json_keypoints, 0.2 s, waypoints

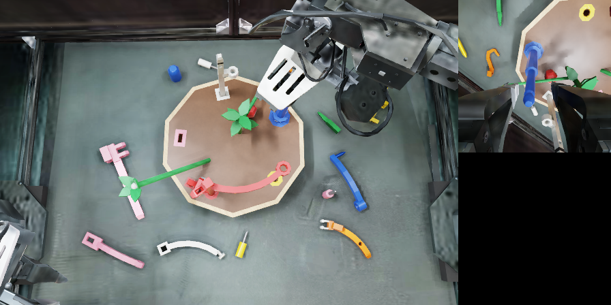R 224 -83 193, 1 2 -100, -74 68 1, 35. L -76 248 212, -20 -46 -87, 93 -37 -1, 24. Camera 2 5 718, 22 1 -98, -1 -100 -1
{"right": {"points": [222.7, -85.8, 312.5, 244.5, -101.8, 192.4, 203.8, -64.4, 192.7]}, "left": {"points": [-52.3, 303.1, 316.1, -55.7, 240.0, 211.7, -96.2, 256.3, 212.4]}}

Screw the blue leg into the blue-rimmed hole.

{"right": {"points": [220.6, -87.7, 301.1, 242.3, -104.9, 181.0, 200.8, -67.1, 181.3]}, "left": {"points": [-52.3, 303.2, 316.0, -55.4, 239.9, 211.7, -96.6, 256.4, 212.4]}}
